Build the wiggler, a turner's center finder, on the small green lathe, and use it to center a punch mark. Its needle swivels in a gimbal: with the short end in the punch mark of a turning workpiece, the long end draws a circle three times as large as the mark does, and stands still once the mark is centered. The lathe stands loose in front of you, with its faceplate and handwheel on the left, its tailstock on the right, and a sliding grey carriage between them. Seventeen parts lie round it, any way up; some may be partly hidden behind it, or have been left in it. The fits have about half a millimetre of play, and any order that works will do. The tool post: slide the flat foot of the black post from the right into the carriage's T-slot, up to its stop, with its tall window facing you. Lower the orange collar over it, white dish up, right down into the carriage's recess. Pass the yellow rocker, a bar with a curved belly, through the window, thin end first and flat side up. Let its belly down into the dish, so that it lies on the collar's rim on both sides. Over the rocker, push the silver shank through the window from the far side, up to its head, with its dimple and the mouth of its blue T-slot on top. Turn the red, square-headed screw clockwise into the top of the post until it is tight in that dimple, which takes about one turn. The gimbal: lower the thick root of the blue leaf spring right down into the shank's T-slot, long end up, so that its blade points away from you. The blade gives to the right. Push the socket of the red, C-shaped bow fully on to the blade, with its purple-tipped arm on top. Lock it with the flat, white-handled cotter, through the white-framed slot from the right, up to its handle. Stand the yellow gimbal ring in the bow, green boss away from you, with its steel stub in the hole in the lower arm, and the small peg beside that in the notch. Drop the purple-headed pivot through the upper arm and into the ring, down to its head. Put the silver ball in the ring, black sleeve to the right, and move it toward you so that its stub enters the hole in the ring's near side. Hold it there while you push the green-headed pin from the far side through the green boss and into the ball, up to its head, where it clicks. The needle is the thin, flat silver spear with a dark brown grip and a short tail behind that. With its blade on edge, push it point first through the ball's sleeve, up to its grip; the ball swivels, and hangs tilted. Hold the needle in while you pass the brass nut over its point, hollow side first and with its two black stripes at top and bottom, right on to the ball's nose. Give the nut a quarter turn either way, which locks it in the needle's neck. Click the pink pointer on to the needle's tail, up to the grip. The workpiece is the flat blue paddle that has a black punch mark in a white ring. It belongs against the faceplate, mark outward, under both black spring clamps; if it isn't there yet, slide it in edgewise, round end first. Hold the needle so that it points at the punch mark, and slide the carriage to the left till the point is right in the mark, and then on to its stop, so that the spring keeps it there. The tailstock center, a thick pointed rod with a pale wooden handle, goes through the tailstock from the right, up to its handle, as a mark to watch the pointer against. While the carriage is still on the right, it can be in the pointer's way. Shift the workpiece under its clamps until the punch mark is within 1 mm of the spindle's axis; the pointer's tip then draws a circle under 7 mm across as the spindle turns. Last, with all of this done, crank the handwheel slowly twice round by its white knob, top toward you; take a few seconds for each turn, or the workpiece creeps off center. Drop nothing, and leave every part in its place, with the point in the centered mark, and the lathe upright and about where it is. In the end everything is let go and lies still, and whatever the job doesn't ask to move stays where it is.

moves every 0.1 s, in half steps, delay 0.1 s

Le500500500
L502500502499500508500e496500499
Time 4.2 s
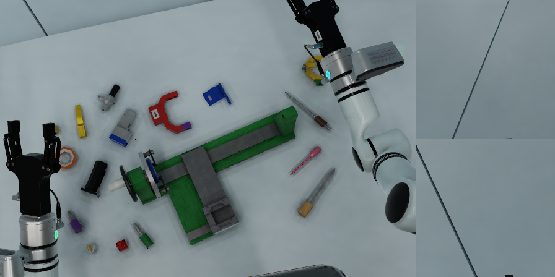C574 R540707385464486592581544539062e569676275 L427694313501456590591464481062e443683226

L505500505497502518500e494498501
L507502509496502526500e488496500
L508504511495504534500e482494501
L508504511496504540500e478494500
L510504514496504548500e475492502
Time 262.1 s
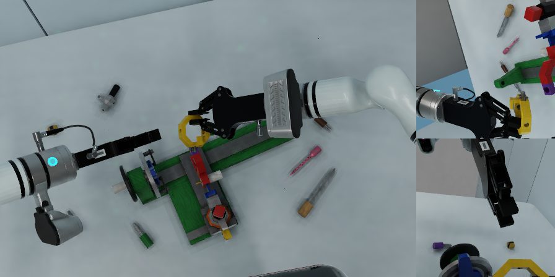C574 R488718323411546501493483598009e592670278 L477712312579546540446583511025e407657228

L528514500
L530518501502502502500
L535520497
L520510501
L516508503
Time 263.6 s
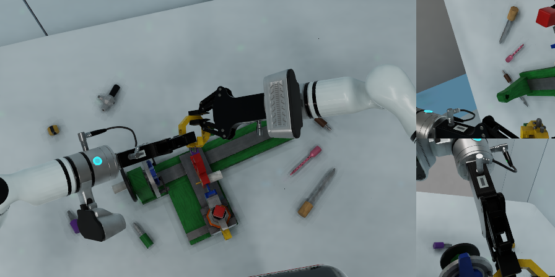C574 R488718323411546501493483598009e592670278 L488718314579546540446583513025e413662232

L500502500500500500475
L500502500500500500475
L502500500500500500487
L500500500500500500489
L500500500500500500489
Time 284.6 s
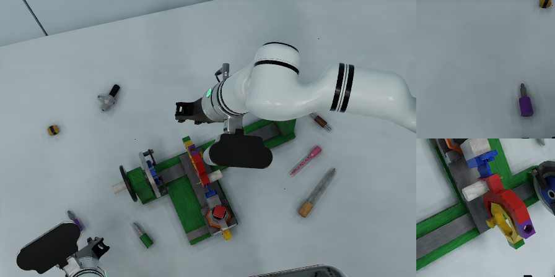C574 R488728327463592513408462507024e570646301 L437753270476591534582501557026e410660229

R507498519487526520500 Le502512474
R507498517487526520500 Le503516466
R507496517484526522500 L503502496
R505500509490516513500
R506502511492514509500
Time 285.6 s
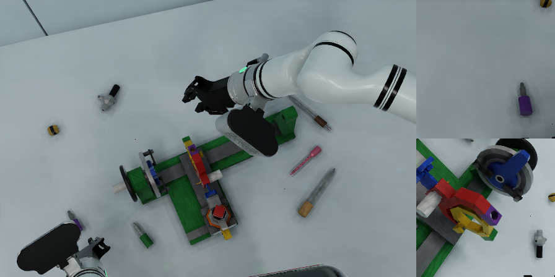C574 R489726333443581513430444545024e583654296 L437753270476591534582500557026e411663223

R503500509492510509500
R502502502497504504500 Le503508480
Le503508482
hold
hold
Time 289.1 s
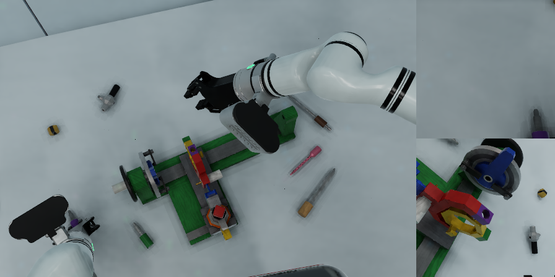C574 R489726334441579514435443549024e585655295 L431764280479593532583500556017e411661227

L511440520498490488490
L522444538493482479490
L529446549492480474490
L533452548492480472490
L531454547494480473490
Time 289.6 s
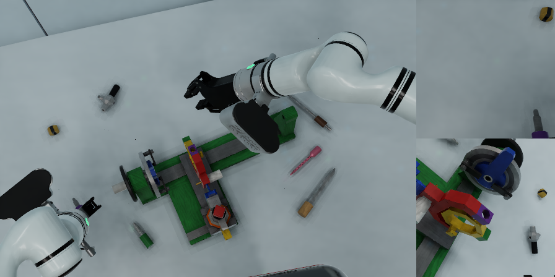C574 R489726334441579514435443549024e585655295 L437750288493597524572488568017e407653234

L533454546492480472490
L533454548492480472490
L535452548495478471490
L535454546493478470490
L535454546492480472490
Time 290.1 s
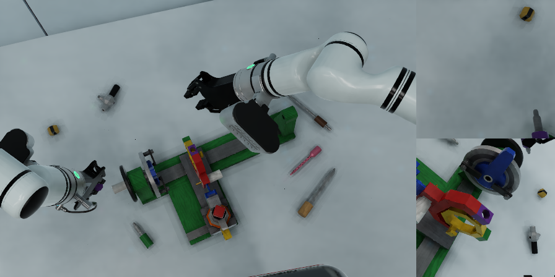C574 R489726334441579514435443549024e585655295 L446739300515597518553477582017e407647241

L538456543492480472490
L541460537493480470490
L544466529493478470490
L547470526493478470490
L547476520491480470490
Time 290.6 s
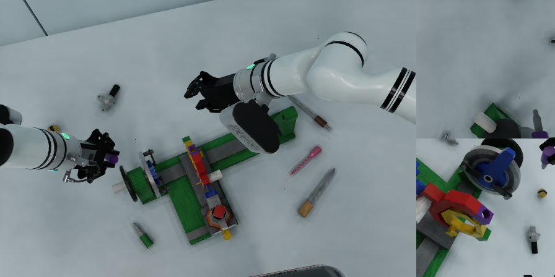C574 R489726334441579514435443549024e585655295 L456729309536592517529472592017e409647245

L546478517491480470490
L548480514493480470490
L549482510492480472490
L548486506491478470490
L548486504493478470490
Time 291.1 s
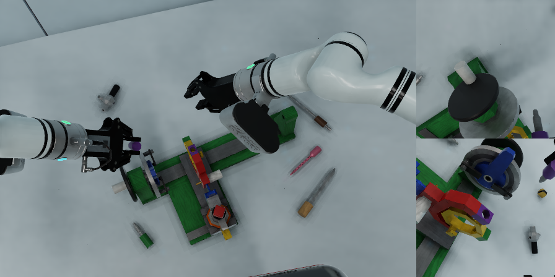C574 R489726334441579514435443549024e585655295 L466724312554582518506474596017e412650245

L546490501493478470490
L549490500493480470490
L549492500491478470490
L549492498491478470490
L549490498493480470490
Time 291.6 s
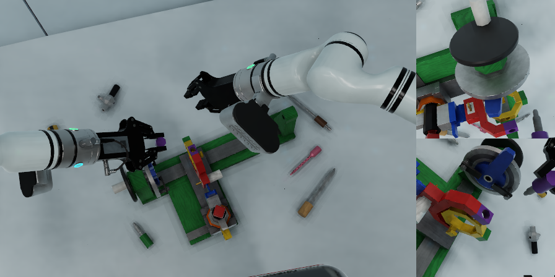C574 R489726334441579514435443549024e585655295 L477721313569568525481483597017e413658240

L545492499492480472490
L531494499495486481490
L527494498496490485490
L526494502497488483490
L526494500497490483490
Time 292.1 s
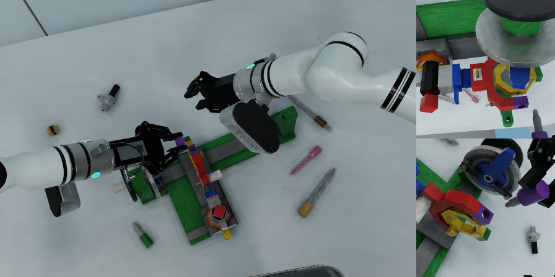C574 R489726334441579514435443549024e585655295 L487719312577554533464494593016e416665234

L520496499496492487490e504510488
L514496502497494491490
L506502501
L502508500
L504510501
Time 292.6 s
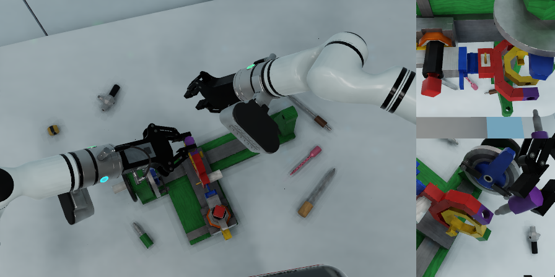C574 R489726334441579514435443549024e585655295 L489720312579550535460498592016e418667232

L506512501500498498490
L506510501
L504506499
hold
hold
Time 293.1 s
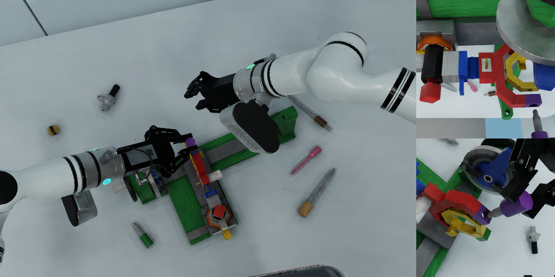C574 R489726334441579514435443549024e585655295 L490722312579549536459498591016e419668232

hold
L502494500495506507490
L502490500492512515490
L499494504498512512490
L498506502499506506490
L498510500
hold
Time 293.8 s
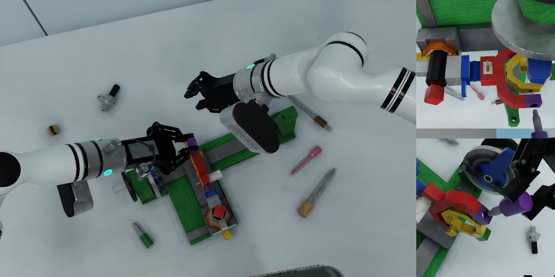C574 R489726334441579514435443549024e585655295 L490722312577556529465500594016e418665237

hold
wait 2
L500504498
L500506498
L500504500
hold
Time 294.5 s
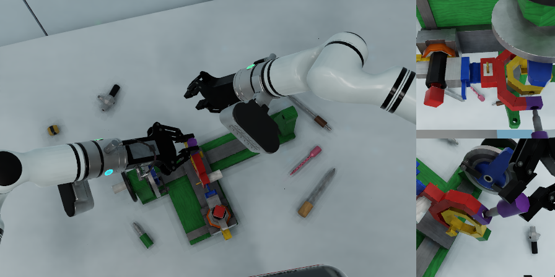C574 R489726334441579514435443549024e585655295 L490722312577556529465500594016e418665237

hold
hold
L500502500
L500504500
L500506500
L502506500
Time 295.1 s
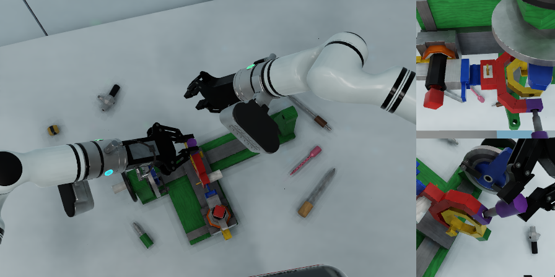C574 R489726334441579514435443549024e585655295 L490723312577556529465500594016e418665237

L502506500
L500506500
L500508500
L500510500
L500512500
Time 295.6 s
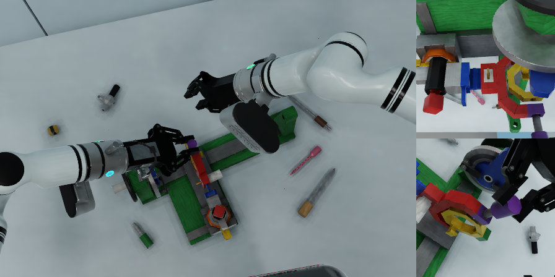C574 R489726334441579514435443549024e585655295 L490725312577556529465500594016e419666238

L500512500
L502508500
L502508500
L502510500
L502510500
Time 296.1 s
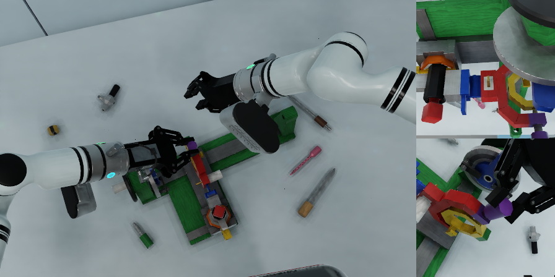C574 R489726334441579514435443549024e585655295 L490728312577557529465500594016e420667238

L502508500
L500510500
L500508500
hold
hold
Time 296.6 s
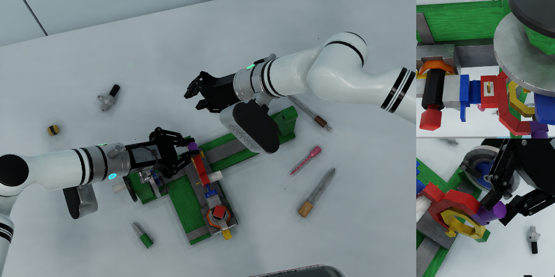C574 R489726334441579514435443549024e585655295 L490730312577556529465500594016e421667238

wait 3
L500502500500502500514
L500502500500502500511
L500502500500500500508
hold
hold
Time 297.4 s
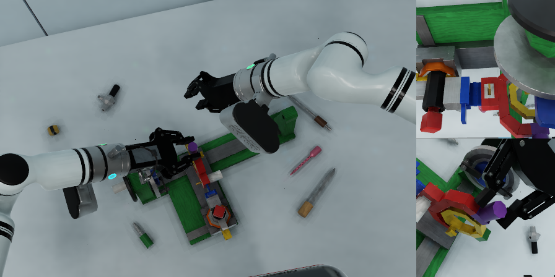C574 R489726334441579514435443549024e585655295 L490730312578556528466500594026e421667238

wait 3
L479484493
L458468485
L435476504497486508500
L430488521496474514500
L430496531497470516500
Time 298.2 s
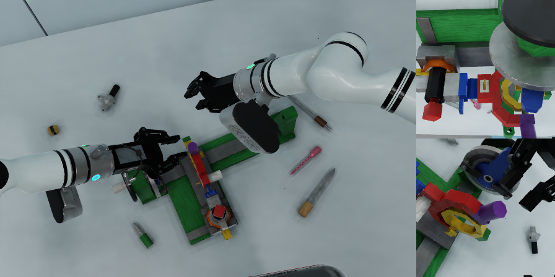C574 R489726334441579514435443549024e585655295 L483725312575558532460501592026e416665235

L432502536495468517500
L435506538497468518500
L437508539497468518500
L435520538495468517500
L437524541497470520500
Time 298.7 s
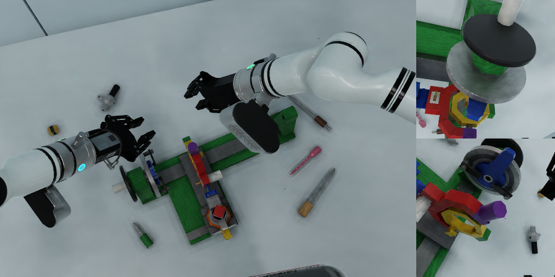C574 R489726334441579514435443549024e585655295 L467726322554569549434498575026e411660231

L464514525500482512500
L468518523502486511500
L455538527496476512500
L466532523496482512500
L472532524498484510500
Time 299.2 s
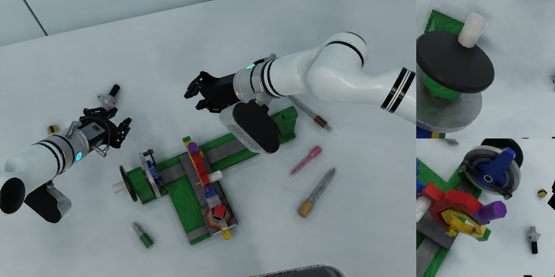C574 R489726334441579514435443549024e585655295 L455734329534576556420492560026e411660233

L463538527498480510500
L468540521498482510500
L485520516499490506500
L490516511499492504500
L484518514499490506500
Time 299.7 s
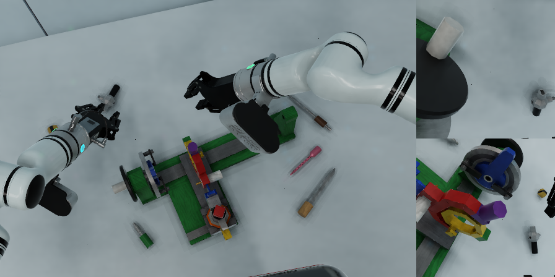C574 R489726334441579514435443549024e585655295 L448742334520579559412487547026e416663236

L484520512499490506500
L488514510499492504500
L491512509500494502500
L492508509500496502500
L493508507500496502500
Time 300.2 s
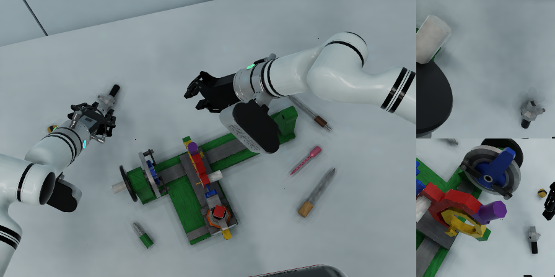C574 R489726334441579514435443549024e585655295 L444745337513580559410485541026e419665238

L493506507500496502500
L493508505500496502500
L493506507500496502500
L495504503
hold
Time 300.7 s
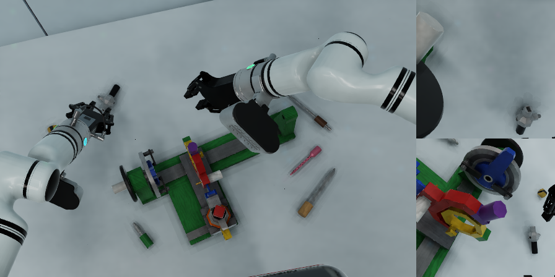C574 R489726334441579514435443549024e585655295 L443747338510580559409484538026e421666239

hold
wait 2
L497526506
L494550511502502502500
L501536506
L505528509
